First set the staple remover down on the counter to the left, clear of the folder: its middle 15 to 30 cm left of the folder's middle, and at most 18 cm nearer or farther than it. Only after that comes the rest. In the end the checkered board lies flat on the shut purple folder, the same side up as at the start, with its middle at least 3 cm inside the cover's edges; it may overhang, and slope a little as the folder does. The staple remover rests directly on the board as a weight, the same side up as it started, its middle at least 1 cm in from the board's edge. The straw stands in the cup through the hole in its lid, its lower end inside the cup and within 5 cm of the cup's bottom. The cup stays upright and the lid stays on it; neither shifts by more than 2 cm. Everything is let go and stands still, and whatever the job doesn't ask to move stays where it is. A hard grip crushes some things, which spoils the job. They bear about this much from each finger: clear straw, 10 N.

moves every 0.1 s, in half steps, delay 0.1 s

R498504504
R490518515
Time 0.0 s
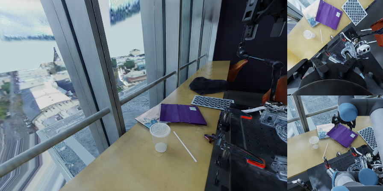C524 R590504342500600502598500519085

R479540532500496500500
R468564548498494499500
R460586558498492499500
R456608563498492499500
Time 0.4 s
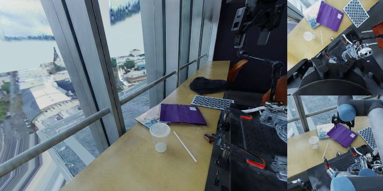C524 R586511348500600502598500521085

R453628563498490499500
R453644559498488499500
R455658551498488499500
R461668540498488499500
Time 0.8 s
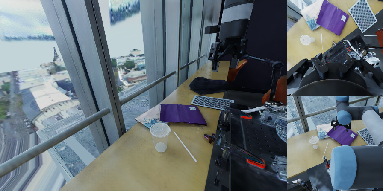C524 R577533360500600502596500527085

R467674528496488498500
R475674514496488498500
R483670498496488498500
R491662486497488501500
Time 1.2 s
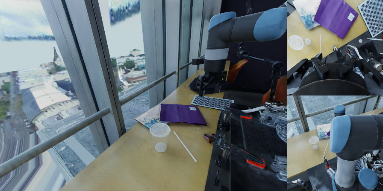C524 R571563366500600502594499534085

R500650475497488501500
R505636469498488499500
R511618463496490498500
R512600464496492498500
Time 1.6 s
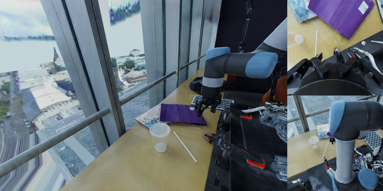C524 R570589363499600501591500541085

R514580465498494499500
R510558472
R509536478498496499500
R507518488
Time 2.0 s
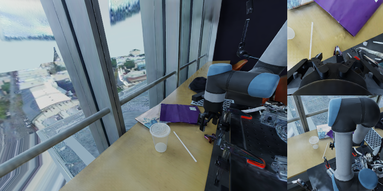C524 R572602358500600501590500544085

R505508491
R504504493
R503504495
R503504495
R503504495
R503502495
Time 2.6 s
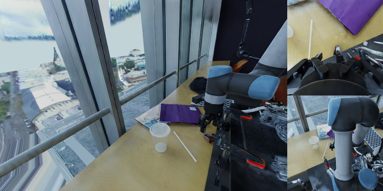C524 R572603357500600500589500545085

hold
hold
hold
hold
R509510500500500500483
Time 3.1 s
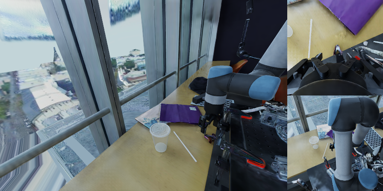C524 R572603357500600500589500545085

R516518499500500500483
R522524501500498500485
R522524501
R520520501
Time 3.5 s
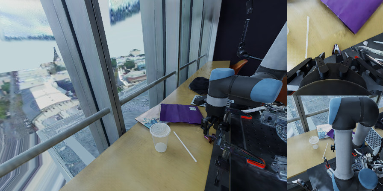C524 R575606357500600500589500545068

R512524502
R505528503
R502534501
R501532503
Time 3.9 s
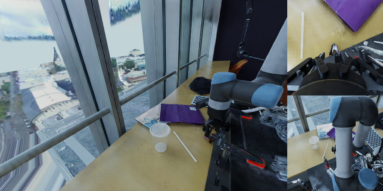C524 R577611357500600500589500546068

R501530503
R500520504
R500512504
R499508506
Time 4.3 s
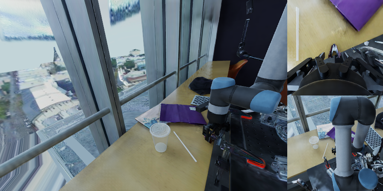C524 R577615356500600500589500546068

R500506504500500500488
R500502504500500500488
R500498504502500501489
R499498506
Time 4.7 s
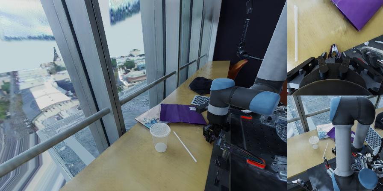C524 R578616356500600499589500546056

R497498505
R500500504
hold
hold
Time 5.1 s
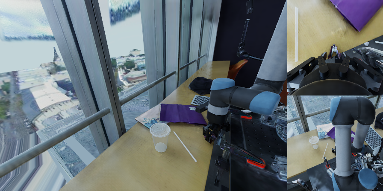C524 R577616357500600500589500546056

hold
hold
R500496500500500500478
R500492500500500500478
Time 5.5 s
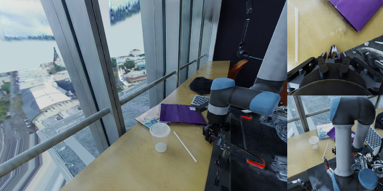C524 R577616357500600500589500546055

R500492500500500500460
R500496500500500500462
R500498500500500500467
R500498500500500500474
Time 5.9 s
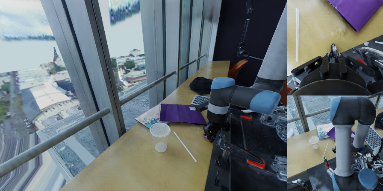C524 R577615357500600500589500546026

R500498500500500500474
R500500500500500500474
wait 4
R500488500
R500476500
R500466500
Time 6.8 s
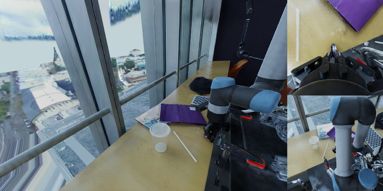C524 R577614357500600500589500546026

R500466500
R500466500
R500468500
R500480500
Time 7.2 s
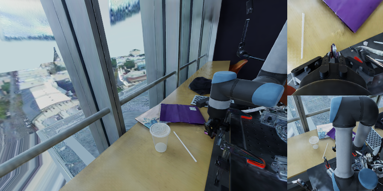C524 R577608357500600500589500546026

R500492500
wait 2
R488500501
R476500503
R466502505
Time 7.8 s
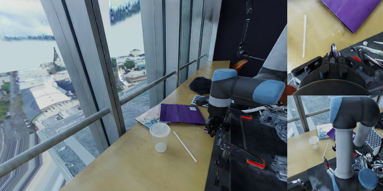C524 R576607357500600500589500546026

R466502505
R467504503
R465502502
R468504501
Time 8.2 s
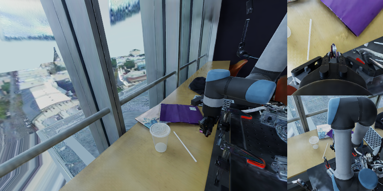C524 R570607358500600500589500546026

R471510503
R473518504
R473524504
R471524503
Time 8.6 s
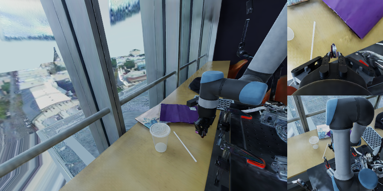C524 R565608358500600500589500546026

R474524502
R477520501
R486516501
R493514501
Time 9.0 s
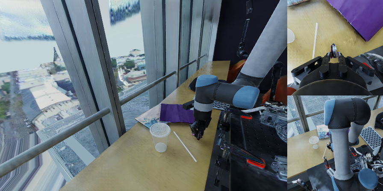C524 R561612359500600500589500546026

R499514502
R500512500
R499510502
R497510501
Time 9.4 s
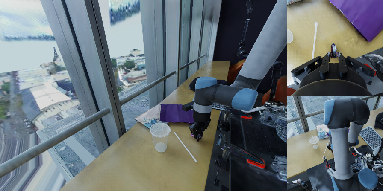C524 R561614359500600500589500546026

R497510501
R500508500
R500504500500500500540
R500502500500500500540
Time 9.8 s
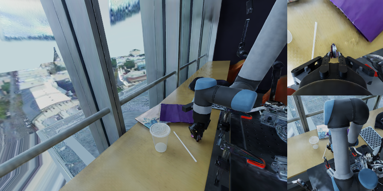C524 R561615359500600500589500546026

R500502500500500500540
R500502500500500500532
R500502500500500500519
R500502500500500500506
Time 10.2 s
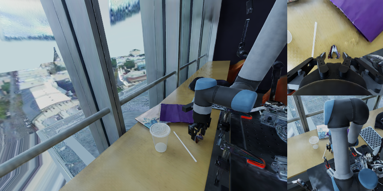C524 R561615359500600500589500546065

hold
hold
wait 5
R500488500500500500517
R500476500500500500517
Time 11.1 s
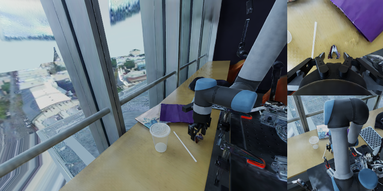C524 R561615359500600500589500546069

R499464502500500500515
R500464500
R500468500
R500470500
